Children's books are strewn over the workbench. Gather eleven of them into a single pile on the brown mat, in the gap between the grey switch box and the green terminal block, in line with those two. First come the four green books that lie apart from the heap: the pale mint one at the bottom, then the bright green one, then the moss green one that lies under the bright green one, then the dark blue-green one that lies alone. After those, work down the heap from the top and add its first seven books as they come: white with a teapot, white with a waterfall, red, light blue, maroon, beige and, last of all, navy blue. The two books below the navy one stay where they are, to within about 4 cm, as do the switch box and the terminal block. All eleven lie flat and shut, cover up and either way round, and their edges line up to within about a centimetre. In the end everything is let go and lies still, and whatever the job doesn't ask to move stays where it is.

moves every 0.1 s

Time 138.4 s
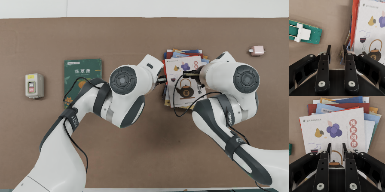C584 R552696298485595527599515501026e599586180 L513693287527595517595471515026e432597182

R533502490499497501500 L535513514503496505500
R527503490499497502500 L529514513502497505500
R522504490499497502500 L522514513501497506500
R518503491499497502500 L516514511501497506500
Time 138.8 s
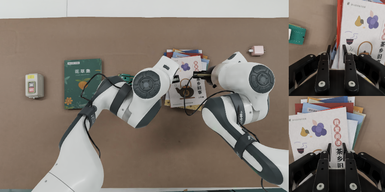C584 R561696297485595527599515501026e601585178 L523694288523595520595473517026e438602183

R515504492499497502500 L512514510500498506500
R511504492499497502500 L509514509500498506500
R509504492499497502500 L507514509500498505500
R508504492500497501500 L505514509500498505500
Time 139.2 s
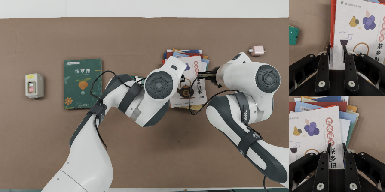C584 R565698297485595526599515501026e602585178 L527696289520596521595476518026e442605184

R506503493500497501500 L503513508500498505500
R504504493500497502500 L501514507499498506500
R503505493500497502500 L500515507499499506500
R502505494500497502500 L498515507499499506500
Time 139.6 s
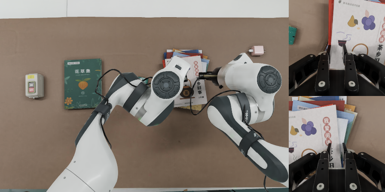C584 R566698297485595526599515502026e602585178 L528697289517596521596479519026e444607185

R501505494 L497515507499499505500
R500503494 L496513507499499504500
R500503495 L496512506500499504500
R500502495 L495510506500499503500
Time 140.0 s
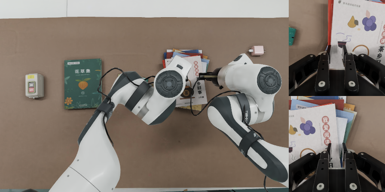C584 R567699296484595526599516502026e602585178 L529698290515597521596481520026e445609186

R500502495 L495510505500499503500
R500501496 L497509504
R500500497 L498506503
R500499497 L500503502
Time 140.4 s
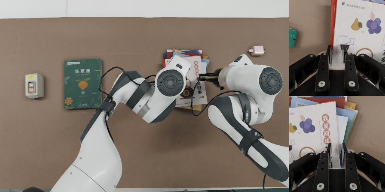C584 R567700295483595525598517504026e602585178 L528700291513597521596483520026e446610186

R500498498
R500498499
hold
hold
